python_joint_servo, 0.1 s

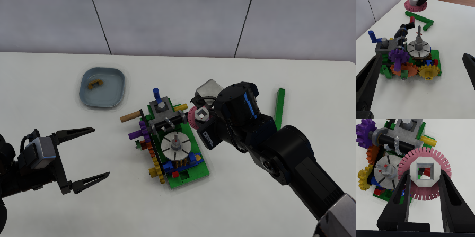R joints 39 109 -117 52 2 -2, 347 -47 224, 51 45 -73, 67 -74 1, 32. L joints -8 71 -57 9 -54 23, 247 177 263, 41 -88 -22, -91 -42 -1, 97. Camera 71 4 894, 38 1 -93, 3 -100 0
right.servo_j([0.686, 1.894, -2.040, 0.915, 0.027, -0.043])
right.gripper.move(0.032)
left.servo_j([-0.147, 1.240, -0.990, 0.154, -0.941, 0.406])
left.gripper.move(0.097)

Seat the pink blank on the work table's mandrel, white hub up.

right.servo_j([0.761, 1.912, -2.061, 0.910, -0.014, -0.003])
right.gripper.move(0.030)
